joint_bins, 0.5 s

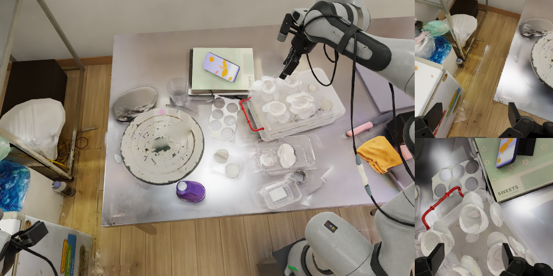R joints 109 -45 -115 -90 -24 104 -51, 612 -494 224, -3 32 -95, 70 -67 -24, 78. L joints 4 -64 8 -158 3 123 7, 349 374 415, 49 -1 -87, 2 -100 2, 90. Camera 122 17 1100, 37 -16 -92, -39 -92 0

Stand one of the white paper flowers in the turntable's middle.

83 152 155 76 112 151 120 250 128 128 128 128 128 128 128 255
